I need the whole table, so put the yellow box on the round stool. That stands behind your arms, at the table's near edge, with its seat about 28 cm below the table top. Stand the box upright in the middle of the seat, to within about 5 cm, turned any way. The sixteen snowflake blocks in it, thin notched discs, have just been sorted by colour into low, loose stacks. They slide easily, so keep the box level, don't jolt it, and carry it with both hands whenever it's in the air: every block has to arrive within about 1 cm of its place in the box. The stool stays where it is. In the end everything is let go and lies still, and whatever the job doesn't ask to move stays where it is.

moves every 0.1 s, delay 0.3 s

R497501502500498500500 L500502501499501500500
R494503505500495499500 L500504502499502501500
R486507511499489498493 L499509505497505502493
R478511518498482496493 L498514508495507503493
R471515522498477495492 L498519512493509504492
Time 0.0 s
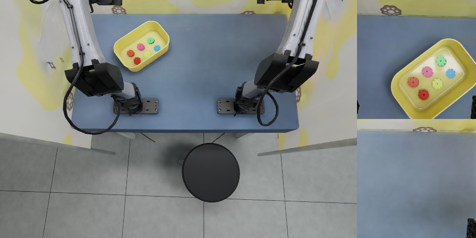C576 R570637384499590544600501499094 L433633384502587549600499498094

R469516524498474494500 L498521513492511504500
R466516522499473494494 L498522512493512504494
R465515522500473494500 L497521511493513504500
R462516519500472494494 L498521510493513504494
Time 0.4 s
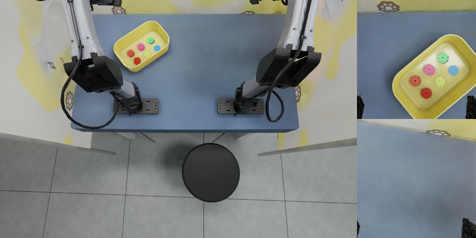C576 R562640389494591541599499516085 L433637386503590544600501493085

R461517518500472494500 L498521510493513504500
R459518515500472495494 L498522509493513504494
R459519514500472495500 L498522508493513503500
R472513509501480497500 L499516505495510503500
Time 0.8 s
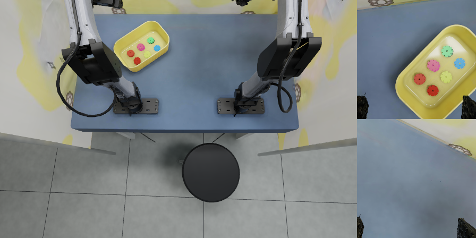C576 R551645395488592537590494542078 L432643390504593537598503482078

R470513508501480497495 L499517505495510502500
R466515506500478497495 L499518504494511502500
R469513505500481498500 L499516503495509502500
R467516504500480497500 L499519503494510501492
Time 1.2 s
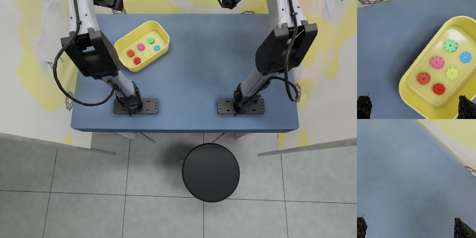C576 R540650398484593532577491563073 L432649393505595530596504472073

R465516503500479497500 L499520503493511501492
R469513502500482498500 L499517502494509501500
R466516500499480498493 L499519502493509501500
R465517499500479498493 L499519502494510501500
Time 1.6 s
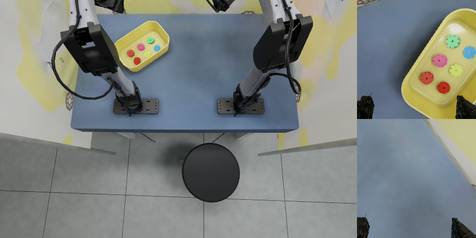C576 R530654399482594529563488577070 L431653394506596526593504464068

R470514498500482498500 L499517501494509501500
R465517495500480498495 L499519500493509500493
R464518494499478498495 L499521500492510500493
R468517495499481498500 L500518499493509500500
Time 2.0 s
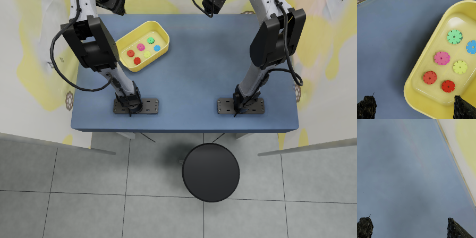C576 R520658399480595526547486587064 L431658396507598521590503456066

R466519492499480498500 L500520498493510500495
R464518491500479498500 L500520498493510500495
R468516491500481499500 L500518497493509500500
R466519488499480498493 L499520497492509499500
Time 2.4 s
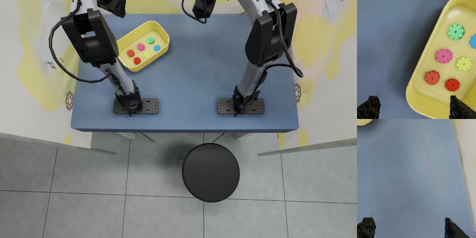C576 R511663397478595521529485595059 L431662397508598516586501449058

R466521487499479498493 L500522496492510499500
R469519487498481498500 L500519495492509499500
R467520484498480498500 L500520495492510499500
R467521482499479498500 L500521495492510499500
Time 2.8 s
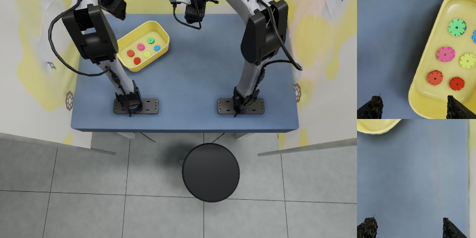C576 R501667395477596518510484598055 L430667398509599511582499443055

R470518483499481499500 L500519494492509499500
R469519480499480499500 L500520493492510498500
R468522479498479498500 L500521493491510498500
R472520480498481499500 L500519493492509498500
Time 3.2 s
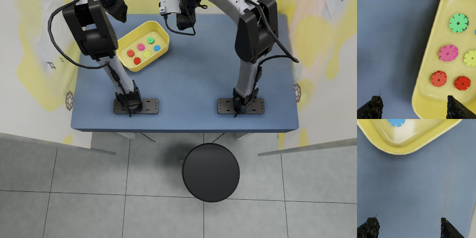C576 R491672390477596514491483598053 L430672399510599507577497436055

R470522476498479498500 L500521492491509498500
R472521476498480499500 L500520491491509498500
R473520476498480499500 L500519491491509497500
R476520476497482499500 L500518490492508497500
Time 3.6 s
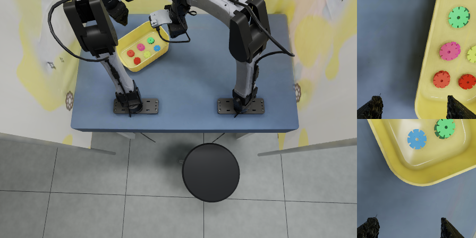C576 R483677385477597511472483594053 L430676400510599501571494430055

R481518479497485499500 L501516490492507497500
R484516481497487499500 L501513490493506498500
R487514482497489499500 L501512490493506498500
R489513484496491499500 L501511490493505498500
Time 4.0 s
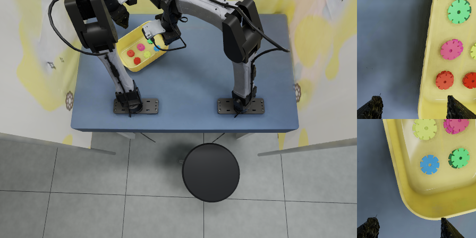C576 R475682379477597508456482588053 L430681400511599497566490426055

R491512485496492499500 L501510489493504498500
R492512486496492499500 L501510489493504498500
R492511486496493499500 L502510489493504498500
R492511485496493499500 L502510489493503498500
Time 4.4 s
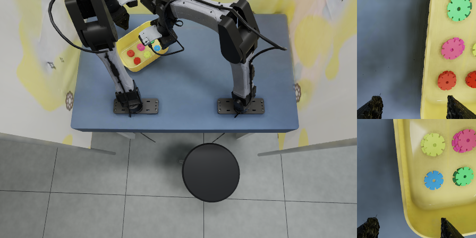C576 R472684376477597506448482583053 L430683400512599495563489423055

R493511486496493499500 L501510488493503498500
R495510488496495499500 L501508488493502498500
R497509490496496500500 L501507489493502498500
R498508491496497500500 L501507489493502498500
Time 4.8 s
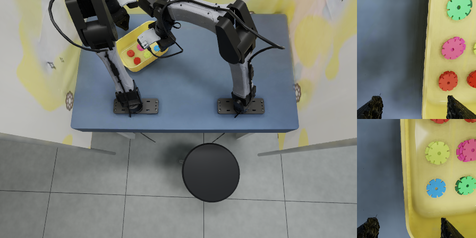C576 R470685374477597505443482581053 L430684400512599494561488422055

R498508491496497499500 L501506489493502498500
R498506491496497499500 L501505489494501498500
R498506491496497499500 L501504489494501498500
R498506491496497500500 L501504489494501498500
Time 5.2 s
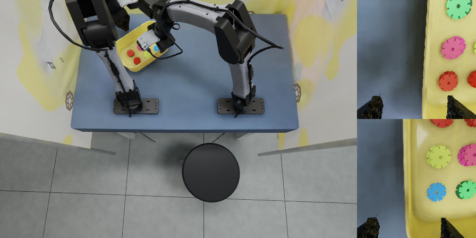C576 R469686374477597505442482580053 L430685400512599493560487421055

R498506491496498499500 L501504489494501498500
R498506491496498499500 L501504489494501498500
R499506491495498499500 L501504489494501498500
R499506491495498499500 L502504489494501498500
R499506491495498499500 L502503490494500498500
R499506491496498499500 L503501491495500499500
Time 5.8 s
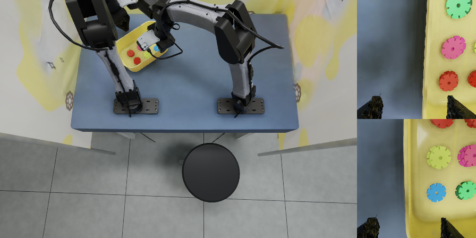C576 R469686374477597505442482579053 L430685400512599493560487421055

R499506491496498499500 L502500492496500499500
R499505492496498499500 L502499493497500499500
R499505492496498500500 L502499493497500499500
R500504493496498499500 L502499493497500499500
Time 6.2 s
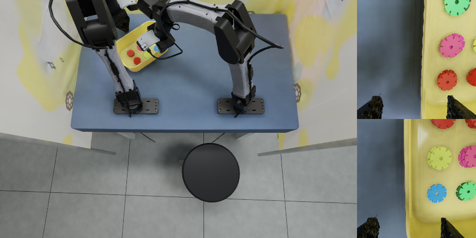C576 R469686374477597505442482579053 L430686399513599491559485421055

R500504493496498499500 L502499493497500499500
R500504493497498499500 L502499493497500499500
R500504493497498499500 L502499494
R500503493497499499500 L502500496
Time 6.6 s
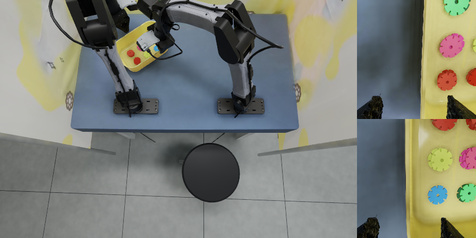C576 R469686373477597504441483579053 L430686399513599490559485421055

R500503493497498499500 L501500498
R500503494497499499500
R500503494497499499500
R500503494497499499500
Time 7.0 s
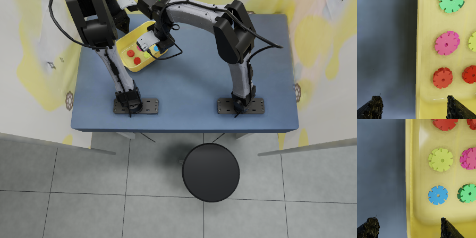C576 R469687373477597504441483579053 L430686397513598488559483421055

R500503493497498499500
R499507494497499499500 L502504500
R497510494497499500500 L502508499
R495518495497499500500 L504517498
R493524496 L504522501
R493523496 L503519506504500500500
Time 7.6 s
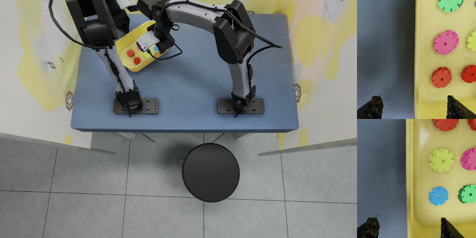C576 R469687373477597504441483579053 L430686397513598487559482422055

R493521497 L502517510506500501500
R493517498 L502515512506499501500
R493515498 L503514511506499501500
R494515497 L502512511505499501500
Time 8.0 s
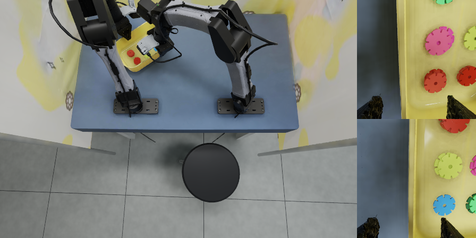C576 R468693373478598502440485579053 L431692393514597483559478422055

R495514496 L503512511505499501500
R496511496 L503509511505499501500
R496511496498500500490 L503510510504499501487
R496512497498500500490 L504510509504499501487
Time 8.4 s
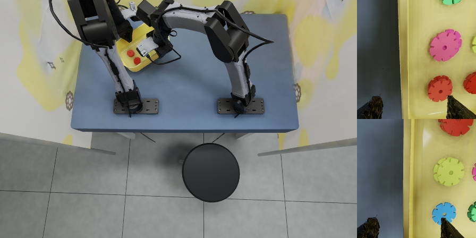C576 R466696373478597502440484578053 L431696393514598484559479422055

R497512496498500500494 L504510509504499501493
R498510496498501500479 L504507509504499501480
R499507496498501500479 L503504510504499501480
R499506496498501500489 L503503510504499501490
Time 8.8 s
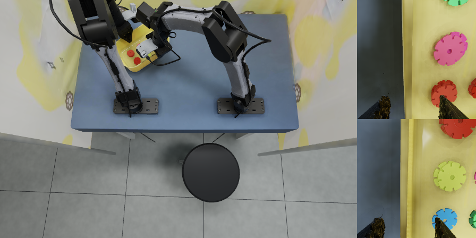C576 R465699373478597502440484578044 L431698393514598485559479422043

R499506495 L504503509503499500500
R500506495 L504503509503499500500
R500506495 L504503508503499500500
R500506495498501500486 L504502509503499501486
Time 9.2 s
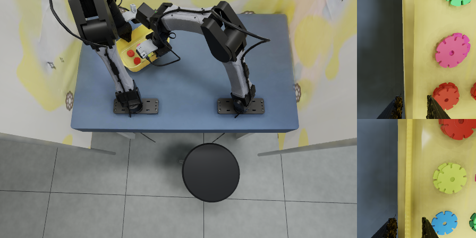C576 R465699373477597503440484578023 L431699393514598485559480422023

R500505496498501500486 L504502509504499501486
R500505496498501500493 L504502509503499501493
R500504496 L503502508503499501500
R500505496 L503501508503499500500
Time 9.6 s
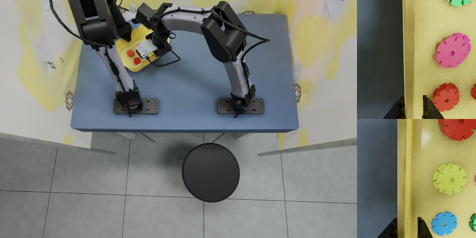C576 R465700373477597503440484578013 L431699393514598485559480422013

R500505496 L503501508503499501500
R500504495498501499491 L503501508503499501491
R500504495498501499491 L503501508503499501491
R499504497 L505501507
R499504497 L505501507
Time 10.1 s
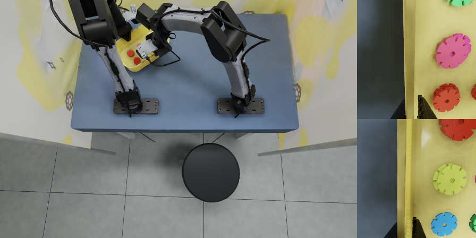C576 R465700373477597503440484578006 L431700393513598485559480422006

R499504497 L505501506
R499504497 L505501506
R499503497 L505501506
R499503497 L504501506
R499503497 L504501506
R499503497 L504501506
R499504497 L504501506
R499503497 L504501506
R499503497 L504501506
R499503497 L504501506
R499503497 L504501506
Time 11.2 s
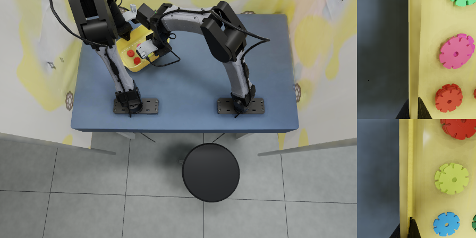C576 R465700373478597502441485579003 L431700394513598486559481422003

R499503497 L504501506
R499503497 L504501506
R499503497 L504501506
R499503497 L504501506
R500498498 L503497503501500500498
R501492499500500500498 L501493499500500500498
R506484494 L507484495
R511476490500501500498 L513476491500501500498
R520471481500502500498 L523471483500502500498
R530466472500503500498 L534467474500503500498
R531466471 L534466472
R532470470502501501498 L534469470500500499498
R533476470503501501498 L535475470500500499498
R536480468503501500498 L538479467500501498498
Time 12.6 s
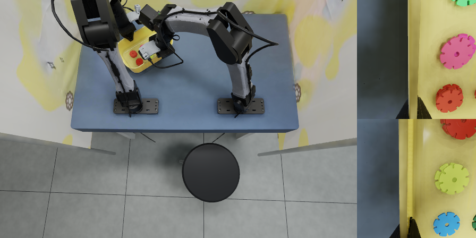C576 R470697368478598501444486582003 L436697391511598485556481419003

R527482477503500500498 L529481475
R527483478504499500498 L528482475
R530485476504500500498 L531483474502499498498
R536485469504500500498 L538484468502500498498
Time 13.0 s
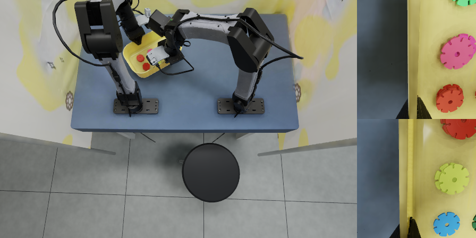C576 R479692358478597501448487584003 L447693382510598483552481417003

R528486478505500500498 L530484476502499497498
R527487478505500500498 L528486476502499497498
R528489476505500500498 L529488474502499497498
R534490469505500499498 L535488468502499497498
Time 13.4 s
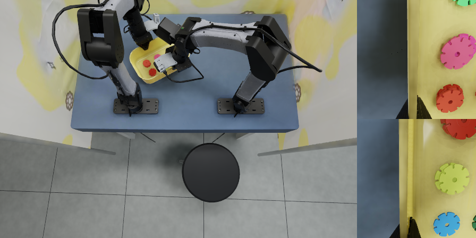C576 R487690349477597501450487586003 L455691374508598483550481416003

R527489479505500499498 L529488477503498497498
R525489479505500499498 L527489476502499497498
R526492475505500499498 L527491474502499497498
R529493468505501500498 L531491467502499497498
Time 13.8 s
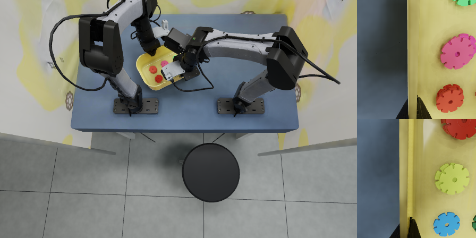C576 R494689340477597502453488587003 L463690366508598482547481414003

R524491478505500500498 L525490475503498496498
R522492478505500500498 L523491475503498496498
R520493474505501500498 L522492473502499496498
R523494466505502500498 L525493466502500497498
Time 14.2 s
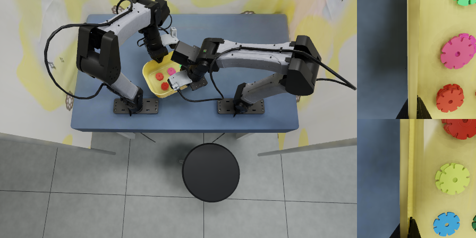C576 R501689330478598503455488589003 L471689357507598482544481412003

R519494478505501500498 L521492475503499496498
R516494478505501501498 L518493475503498496498
R514495474505501501498 L516494472503498496498
R515495470505502501498 L517494468502499496498
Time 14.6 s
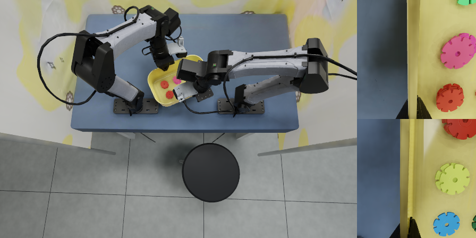C576 R506688319479598504458488590003 L477689347506598481541481411003

R513495469505502501498 L516494466502499495498
R511495468505502501498 L515494466502499495498
R508495467504502501498 L514494465502499495498
R505493466504503501498 L512494465502500495498
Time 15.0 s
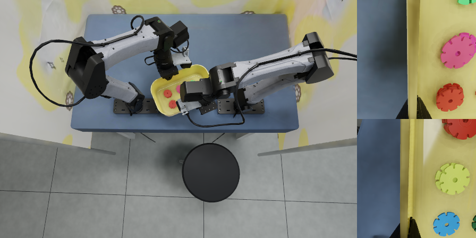C576 R508688307479598505461487591003 L480688336504598482538481409003

R503491465503503502498 L511493464502500495498
R503491463503503502498 L510494462501500494498
R503492476503502501498 L509494473501498494498
R501491476502502501498 L508494473500499494498
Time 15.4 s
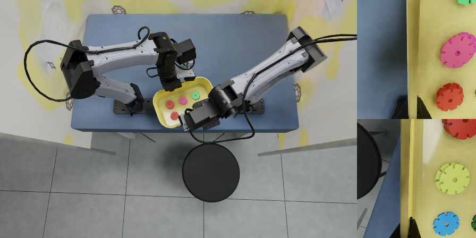C576 R510689293479597508464485592003 L483688323503598482535482408003

R500490473502502501498 L507493470500500494498
R500490464502503501498 L507493462500500494498
R500490475 L507493472500499494498
R500490476 L507493472500499494498
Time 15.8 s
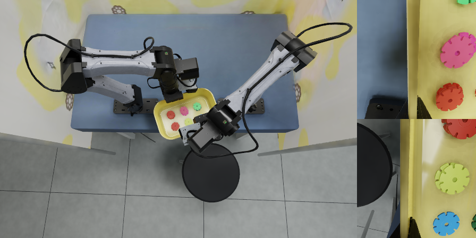C576 R510689282479597510467484593003 L484689313503599483532483407003

R500490473502502501498 L508493470500500494498
R499490464502503501498 L508493462500500494498
R500490474 L509493472499500494498
R501489476 L510492473499500494498
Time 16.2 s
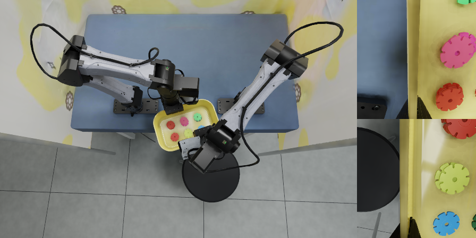C576 R510689270479597511470483594003 L485689302502599484530484406003

R502488477501502501498 L510490473499500494498
R501488473 L509489471499501495498
R501487479 L509489476499500495498
R501487484501501501498 L509489481499500494498
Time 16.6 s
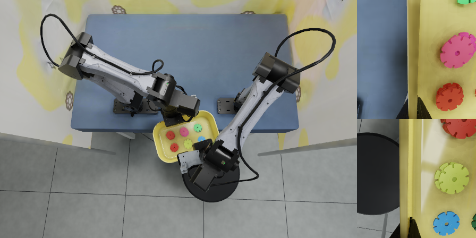C576 R509690259480597512473483595003 L485689291502599484527484405003

R501487488 L509489484499500494498
R501487489501501501498 L509489486499500494498
R502487491 L510489487499500495498
R501487492 L510489489499500495498
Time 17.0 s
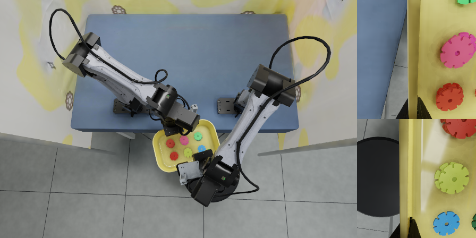C576 R508690251480597512475483595003 L485690284502599484526484405003

R501487494 L509489491499500495498
R500487494501501502498 L508489491499500495498
R500487494 L508489490499500495498
R500487494 L508489491499500495498
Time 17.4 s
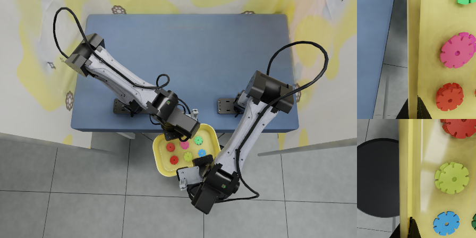C576 R508690247480597513476483595003 L485690280502599484525484404003

R501488497 L508489493498499495498
R501487500 L508489496498499495498
R501487501 L508489497498499495498
R501487501 L508489497498500495498
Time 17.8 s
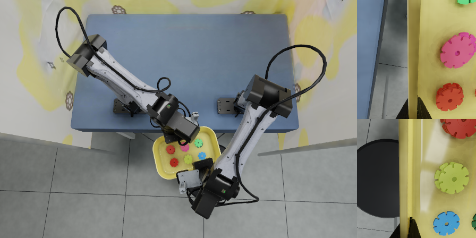C576 R508690245481597513476483596003 L485690278502599484524484404003

R501487501 L508489497498500495498
R501487501 L508489497498500495498
R500488501 L507489498499500495498
R499489502 L506489498499499496498
R499489502 L506489498499499496498
